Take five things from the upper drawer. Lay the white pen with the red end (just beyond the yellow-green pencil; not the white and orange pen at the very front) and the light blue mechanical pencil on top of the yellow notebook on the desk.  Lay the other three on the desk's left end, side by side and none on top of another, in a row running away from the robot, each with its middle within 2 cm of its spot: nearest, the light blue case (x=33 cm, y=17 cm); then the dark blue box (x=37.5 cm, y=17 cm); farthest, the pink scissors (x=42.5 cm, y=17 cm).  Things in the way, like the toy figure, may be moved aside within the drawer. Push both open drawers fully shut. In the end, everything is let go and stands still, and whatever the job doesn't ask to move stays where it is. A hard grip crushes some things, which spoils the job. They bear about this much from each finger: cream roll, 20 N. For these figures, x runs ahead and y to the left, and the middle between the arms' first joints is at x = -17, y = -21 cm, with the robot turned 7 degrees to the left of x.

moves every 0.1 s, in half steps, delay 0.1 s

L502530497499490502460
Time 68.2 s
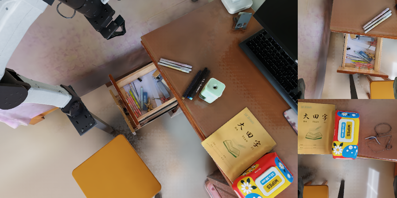C575 R579616203539586531562500422098 L471621342536589529561501421099

L506560492498480503460
L506564489498476503460
L500560490498470503475
L499558492502466501487
L500566490500462503500
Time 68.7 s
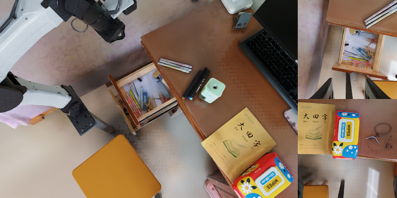C575 R579616203539586531562500422098 L474635340530591528567500426035

L496544495502470501500
L497544498503468500500
L503550500503466500500
L502568494500464500500
L498546499502470501500
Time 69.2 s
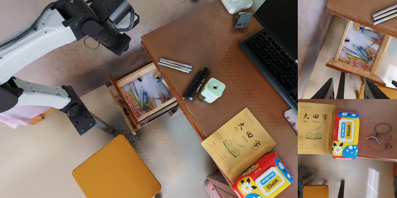C575 R579616203539586531562500422098 L475649337522593530579501439035

L498550499500470503500
L506558499502468501500
L506578495498464503500
L500558497498470503500
L501556498499470502500
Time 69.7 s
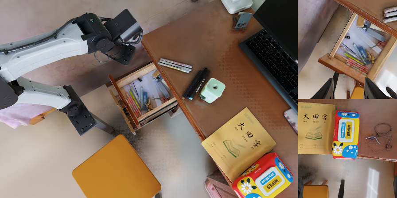C575 R579616203539586531562500422098 L476663335515594530588501453035

L506560499500468500500
L505578494498466503500
L501558496499472504500
L501556496499470502500
L507560498500468500500
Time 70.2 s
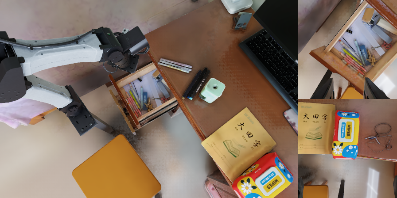C575 R579616203539586531562500422098 L477677333508595529595501468035

L505578494498466503500
L501558496498472503500
L501556496499470502500
L505562496500468500500
L503580492499466502500
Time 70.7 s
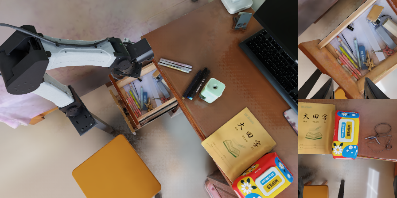C575 R579616203539586531562500422098 L479690332503596527599501485035

L498558493498474503500
L498554493499472502500
L506562495498470499500
L503578490497466500500
L498586483493464502500
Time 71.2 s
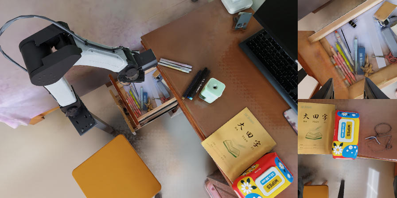C575 R579616203539586531562500422098 L480705330498597524600501502035

L499584482494462501500
L499576482494464498500
L494576478494460498500
L491578476492458497500
L491566478493464500500
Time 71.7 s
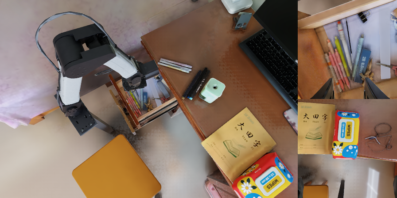C575 R579616203539586531562500422098 L480722327493598519597502524035

L484556475491464498500
L484550475494462495500
L473540469494468495500
L460530467493474500500
L454514465497484500500
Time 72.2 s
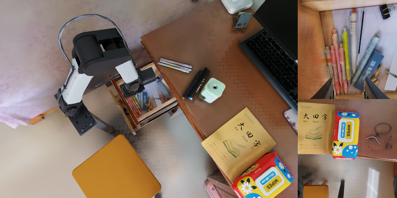C575 R579616203539586531562500422098 L476732322492599512590502544035

L454508468500490500500
L468502476
L464498475
L455498470
L447498467497500508500
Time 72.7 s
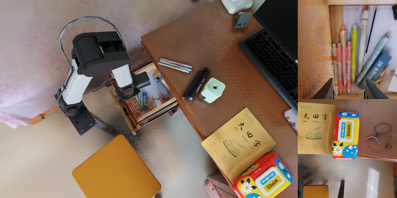C575 R579616203539586531562500422098 L472734319496599513586497550034

L453500472496500509500
L457500474496502509500
L461500478495502506500
L463500479496502505500
L461500478498502506500
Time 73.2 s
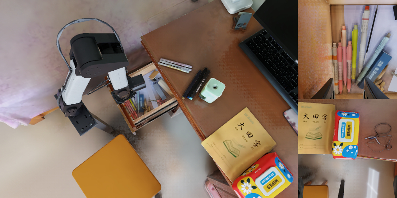C575 R579616203539586531562500422098 L467734316495599513586498551034

L460500477497502508500
L458500476497502508500
L461500478497502508500
L468500483497502508500
L474500485497502508500
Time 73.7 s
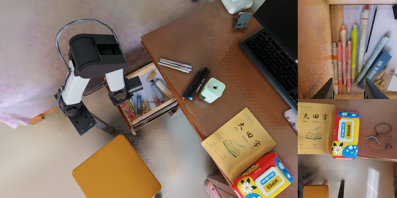C575 R579616203539586531562500422098 L464734315495599513586498550034

L477498487498502506500
L477498487498502506500
L477498487498502506500
L480500490498502506500
L483500492498500506500
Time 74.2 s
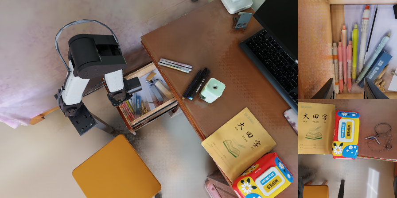C575 R579616203539586531562500422098 L463734314495599513586498550034

L485500493498500506500
L485500493
L504502505498500506490
L522502514498500506490
L538502529499502504500
L553504543503502502500
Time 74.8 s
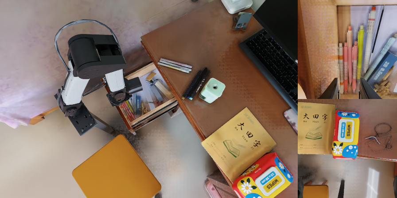C575 R579616203539586531562500422098 L462733313489599510586504550024

L555504567511506506500
L549504588518508509500
L526512601525512514500
L508518602528514519500
L496528590526512515500
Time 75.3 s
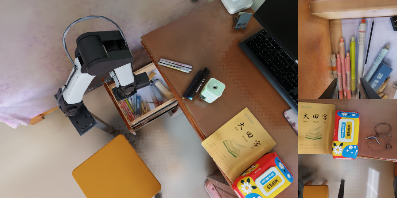C575 R579616203539586531562500422098 L464735321479597514588512547024

L496534580523510510500
L507524563516506502500
L517526553514504498500
L526530548513502493500
L524534544513502493500
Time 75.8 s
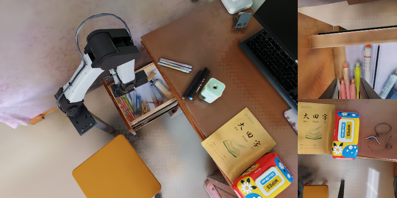C575 R579616203539586531562500422098 L459741328472594521589517543024

L521524539509500494500
L524520538509500494500
L528520539510498493500
L531522539510498493500
L528522536510498493500
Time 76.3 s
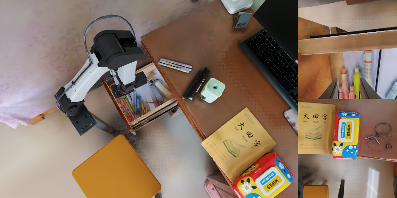C575 R579616203539586531562500422098 L459746328472594521589517542024

L529522537510498493500
L528522536510498493500
L528516536510498493500
L528510536510498493500
L529508537510498493500
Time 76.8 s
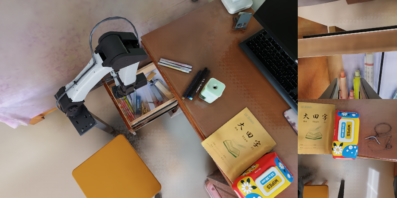C575 R579616203539586531562500422098 L459749328472594521589517542024

L529506537512498491500
L528506536510498493500
L518502529508500496500
L511502519
L504502508
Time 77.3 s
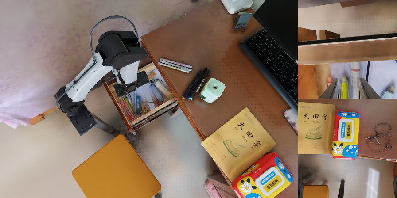C575 R579616203539586531562500422098 L462750332474594524589513543024

L502502504
hold
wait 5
L500508500
L500518500
L500516500
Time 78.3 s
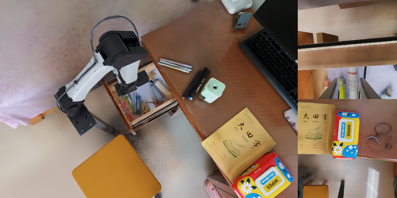C575 R579616203539586531562500422098 L462751333475593526589512543024

L498514499
L501512498
L501512498
L498512499
L500512500
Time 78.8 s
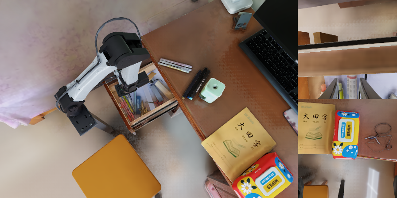C575 R579616203539586531562500422098 L462754333475593526589513543024

L500512500
L500512500
L500508497
hold
hold
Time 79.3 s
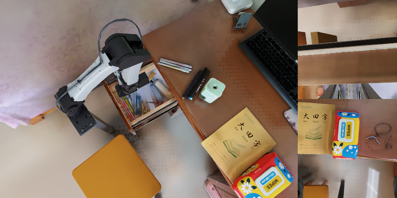C575 R579616203539586531562500422098 L462756333475593525589513543024

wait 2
L498504496
L496510492
L494514491
L494514491
L498512493
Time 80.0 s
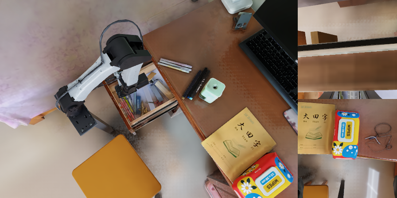C575 R579616203539586531562500422098 L462758333475593526589512543024

L499512494
L499510494
L502506497
L504502498501500498482
L502500497501500498482
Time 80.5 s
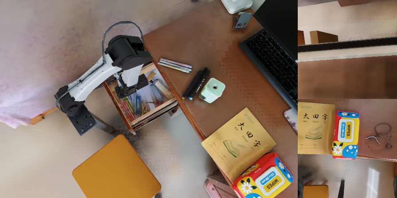C575 R579616203539586531562500422098 L461760333474593525589513543018

L500500497500500500494
L499500494
L498500496
L498500496
L500482497
L503464500500498497490
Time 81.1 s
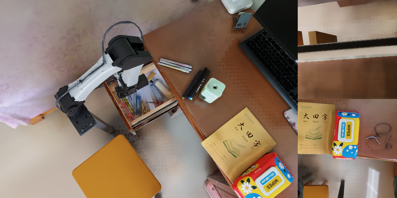C575 R579616203539586531562500422098 L462760333475593526589512543011

L506448502
L512436507
L517432508502500494490
L520432507502500494490
L528430499
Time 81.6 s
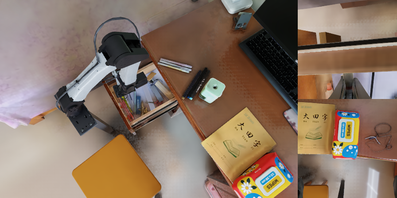C575 R579616203539586531562500422098 L460751332474593525589513543011

L539430495501498496490
L557420485
L570412481503498492490
L595406474507504480490
L607406466511510473490
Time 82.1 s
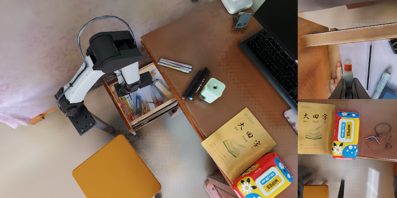C575 R579616203539586531562500422098 L464737328470592524589518541011

L608408454509516472490
L606410450507518470490
L609412447506520469490
L609410443506520469490
L605416445505520471490
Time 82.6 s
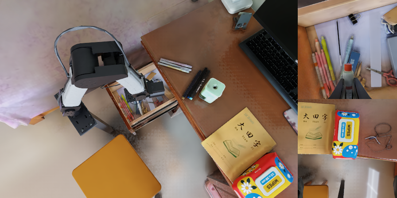C575 R579616203539586531562500422098 L482721318487594533596504527011

L600420448503518472490
L569442469502510481490
L541460486503504487490
L521472499502500491490
L517474498502500491490
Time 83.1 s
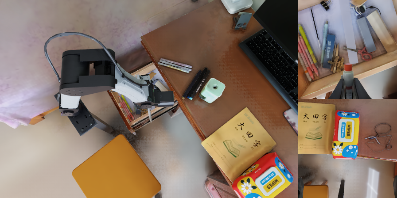C575 R579616203539586531562500422098 L495713310499594535598495518011

L518474499502500491490
L518474499502500491490
L516478499500500493490
L513486500
L507492500
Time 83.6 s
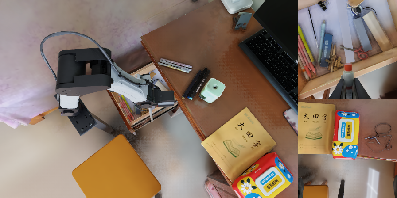C575 R579616203539586531562500422098 L496711310501594535598492518011

L503498500
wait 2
L530476480502508494490
L556454460503516487490
L586434440503524480490
L594426436503526477490
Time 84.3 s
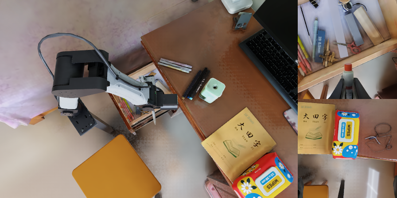C575 R579616203539586531562500422098 L502706306507593535599488512011

L595426434501526478490
L593430435500528480490
L584440446501526483490
L572452455503524487490
L563464460502522491490
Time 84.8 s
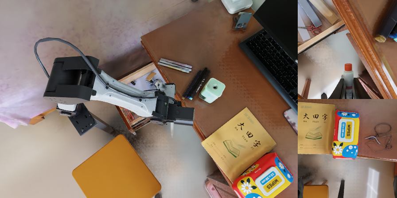C575 R579616203539586531562500422098 L523690292530590532595470496011

L542484472502518497490
L546494472502518497490
L552502472501520498490
L568500464502524497490
L550510470500520500490
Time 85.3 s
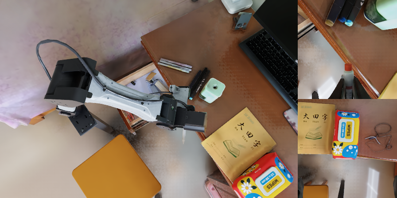C575 R579616203539586531562500422098 L535680285541586529591461487011

L554516469500522500490
L564516466498522499490
L577512458496526495490
L557518465497522498490
L558522467498522499490
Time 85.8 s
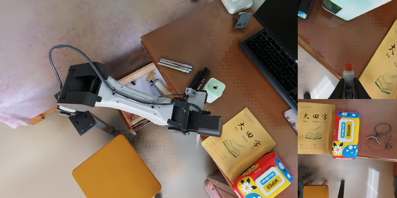C575 R579616203539586531562500422098 L548675280550583524586454478011

L568522464497524498490
L580522458495526496490
L560526465497524500490
L561528463497524498490
L569530462495526496490
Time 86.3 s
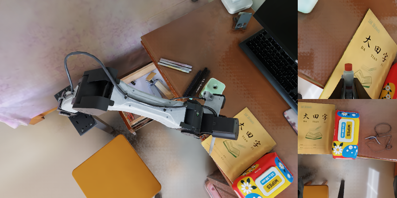C575 R579616203539586531562500422098 L561672274558580517580448471011

L581530456495530494490
L561536466497526498490
L560544468497522500490
L570548468497520500490
L580554465497520500490
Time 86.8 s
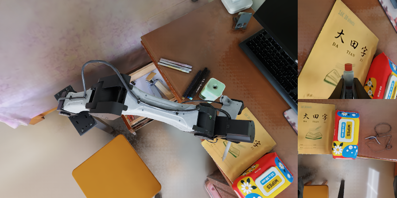C575 R579616203539586531562500422098 L575670268566575508572440464011

L564582469498516506490
L547596475500512507490
L530598480500510510490
L515594487500508510490
L507584488500508507490
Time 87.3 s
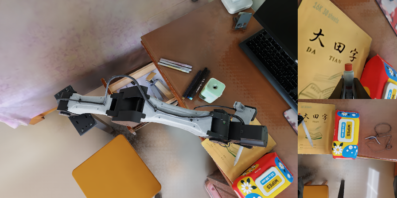C575 R579616203539586531562500422098 L587677264567574504569439462011

L503576490501508506490
L497580490501508508490
L489592494502508514490
L488594493502508514490
L488598493502508514490
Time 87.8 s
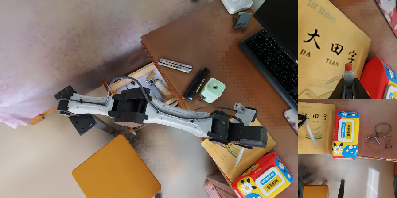C575 R579616203539586531562500422098 L589678263570572503567436462011

L486600495502508514490
L486600495502508514490
L486596495503508515490
L486588495503508515490
L488582493502508514490
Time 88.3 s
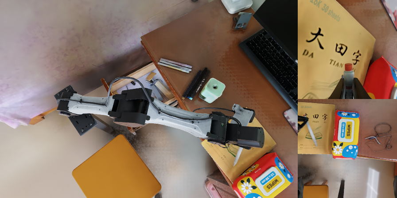C575 R579616203539586531562500422098 L589682263569572503567437462011

L489578494503508512490
L489576494503508512490
L489576494502508514490
L486570495500506513490
L490544497501504508490
